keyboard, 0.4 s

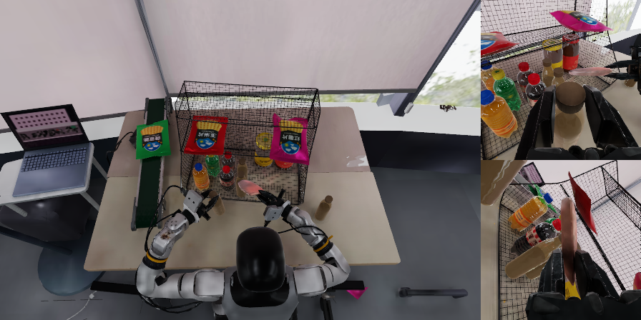R 59 941 477, -77 7 63, 33 -81 49, 10. L -101 870 439, 63 17 75, 77 0 -64, 26. Camera 1129, -1 83 55, 100 1 0

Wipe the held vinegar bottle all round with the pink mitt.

R> a2 r22 w26 i10 e6 l11 x10 L> f1 x26
